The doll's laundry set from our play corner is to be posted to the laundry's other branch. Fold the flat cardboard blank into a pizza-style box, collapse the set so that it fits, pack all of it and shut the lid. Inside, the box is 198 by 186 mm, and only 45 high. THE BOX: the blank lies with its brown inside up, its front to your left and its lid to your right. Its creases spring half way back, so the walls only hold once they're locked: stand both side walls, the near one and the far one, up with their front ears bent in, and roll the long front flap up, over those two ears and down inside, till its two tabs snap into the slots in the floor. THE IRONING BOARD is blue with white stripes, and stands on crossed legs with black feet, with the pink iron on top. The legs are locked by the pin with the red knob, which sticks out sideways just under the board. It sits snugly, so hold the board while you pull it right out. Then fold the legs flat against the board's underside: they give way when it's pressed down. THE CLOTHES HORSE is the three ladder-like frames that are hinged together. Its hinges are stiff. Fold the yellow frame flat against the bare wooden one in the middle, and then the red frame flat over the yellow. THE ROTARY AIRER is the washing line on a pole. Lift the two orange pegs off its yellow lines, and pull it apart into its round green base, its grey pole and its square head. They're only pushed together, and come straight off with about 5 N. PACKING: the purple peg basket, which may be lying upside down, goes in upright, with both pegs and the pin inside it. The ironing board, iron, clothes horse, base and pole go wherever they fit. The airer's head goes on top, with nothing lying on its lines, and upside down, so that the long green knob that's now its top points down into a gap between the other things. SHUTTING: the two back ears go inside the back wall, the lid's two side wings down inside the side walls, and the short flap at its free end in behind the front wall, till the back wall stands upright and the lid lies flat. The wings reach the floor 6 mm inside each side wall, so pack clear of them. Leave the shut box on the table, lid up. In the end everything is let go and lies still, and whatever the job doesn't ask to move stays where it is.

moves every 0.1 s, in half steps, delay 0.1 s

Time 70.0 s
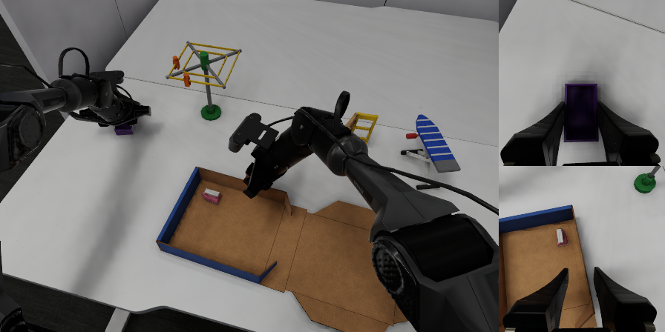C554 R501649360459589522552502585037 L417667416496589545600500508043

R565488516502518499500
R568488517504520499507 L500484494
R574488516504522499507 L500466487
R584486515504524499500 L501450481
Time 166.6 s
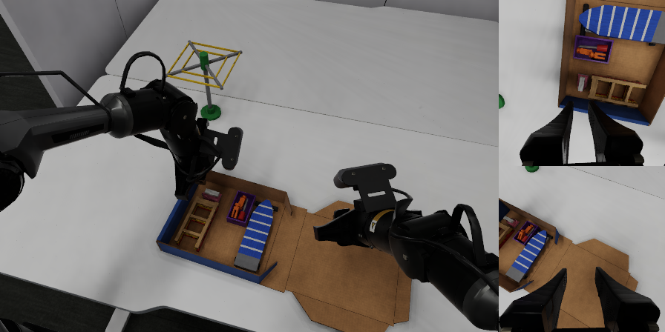C554 R542635328491583555599501516041 L475646358508598516484517403022

L495494566530464468500
L495494566530464466500
L493494567528464467500
L493492567527466465500
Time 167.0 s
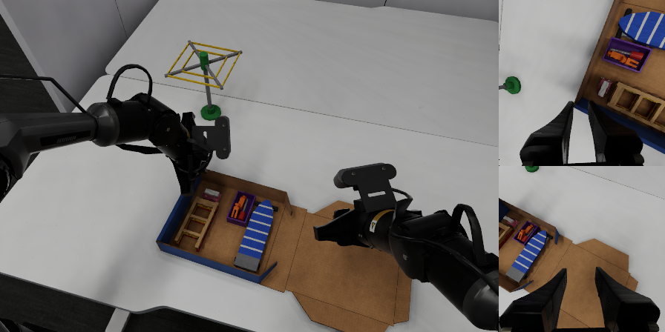C554 R542635328491583555599501516041 L474648366518593533506532405022

L493490569526466463500
L493492569526468461504
L493494569526468461500
L491500567523470460500
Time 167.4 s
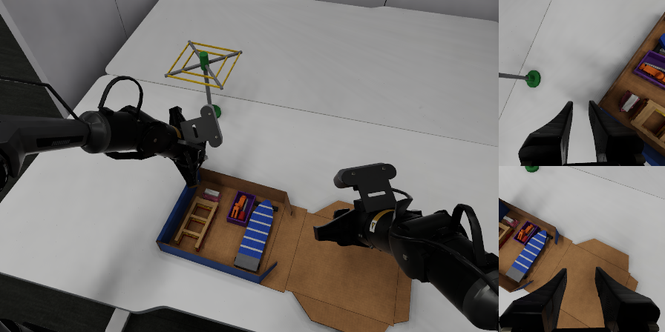C554 R542635328491583555599501516041 L473649376528583549529541414025

L490500566521468458500
L490500566521472458500
L490498566520472456500
L490498566520476456500
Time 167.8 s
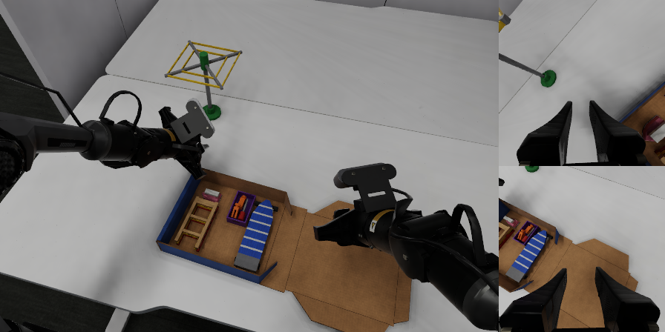C554 R542635328491583555599501516041 L472651385535570562551542424026

L490496566520476454500
L490496566522478454500
L490494564522480454500
L489492562522482454505
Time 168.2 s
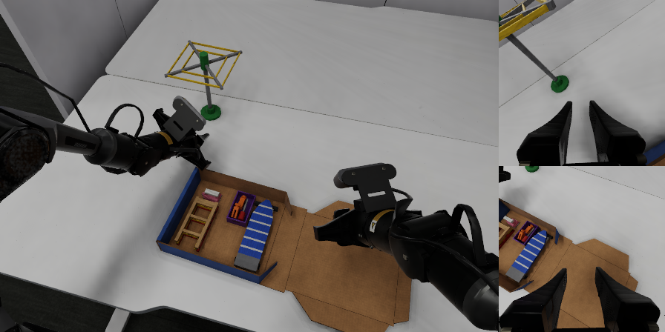C554 R542635328491583555599501516041 L471653394541555573568534436026

L488488564523484451505
L490484566525486451500
L492480565527488450500
L493476548521492465500
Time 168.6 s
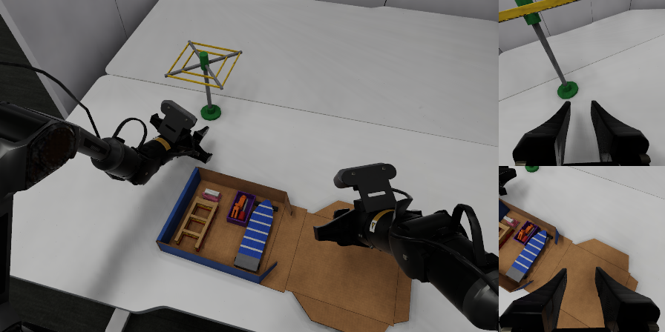C554 R542635328491583555599501516041 L469656401544540580579524444030

L494476542519494467500
L493476540520494469500
L493478540520494469500
L493478531516496476500
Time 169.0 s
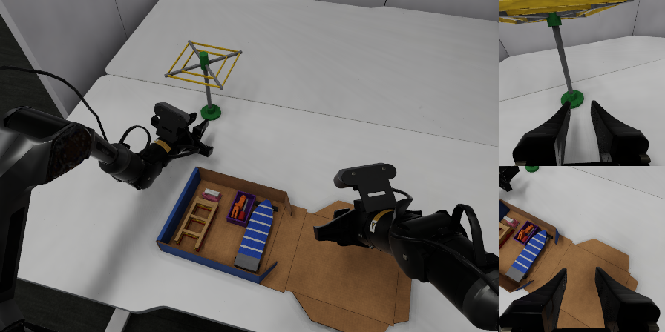C554 R542635328491583555599501516041 L469657407547523585585512449030

L492478529515498481500
L492478528515498481500
L492478529517498478500
L492480528517498478500
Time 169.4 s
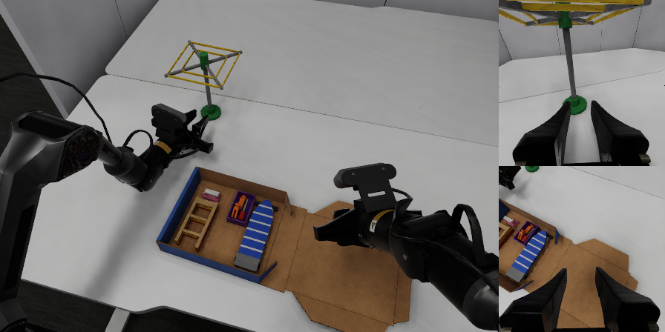C554 R542635328491583555599501516041 L468657411548514587587507451030

L492478528518498478500
L492478521514498483500
L493478517511498488500
L493478511510498491500
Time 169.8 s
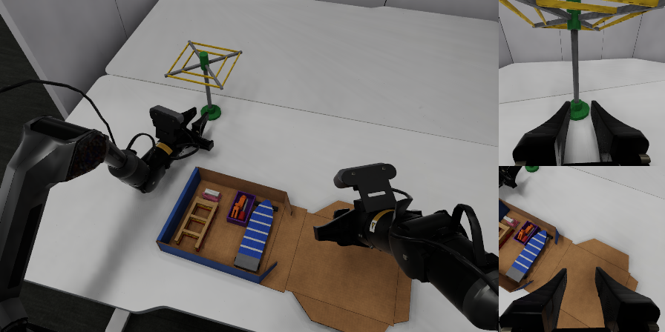C554 R542635328491583555599501516041 L468657413548507587588502452030

L493480511508498493500
L493480511508498493500
L494484508507498496500
L495488504505500496500
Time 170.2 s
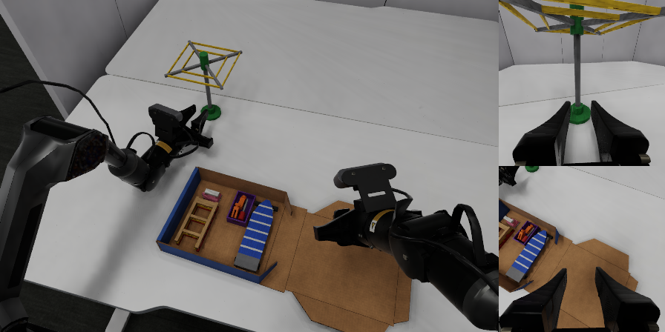C554 R542635328491583555599501516041 L468656414548505588588501452030

L498492501
L500494500
L502494499
L502494499
